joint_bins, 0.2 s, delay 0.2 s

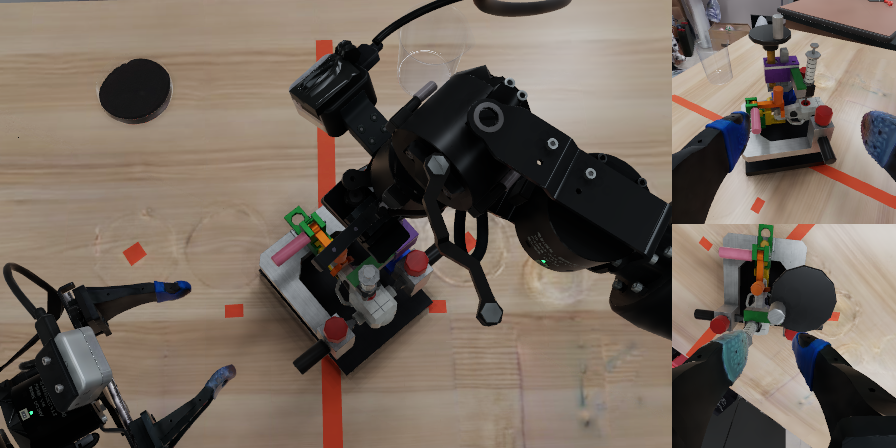R joints 73 29 -71 91 71 -15 -87, 328 -44 245, 17 17 -97, 68 -74 -1, 30. L joints -13 -68 63 95 -36 -19 -39, 239 95 205, 46 -88 -12, -89 -47 1, 69. Camera 129 -4 816, 30 -1 -95, -4 -100 0

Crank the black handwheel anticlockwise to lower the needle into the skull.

140 132 122 130 139 125 129 82 128 128 128 128 128 128 128 188
